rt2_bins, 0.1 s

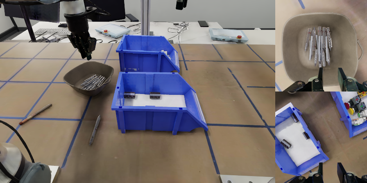R 492 -126 382, 1 0 -100, 86 -50 1, 28. L 515 236 180, 0 0 -100, -46 -89 0, 28. Camera -68 -18 508, 74 5 -67, 5 -100 -2

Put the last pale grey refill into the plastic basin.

0 128 128 128 128 128 128 174 128 128 128 128 128 128 175
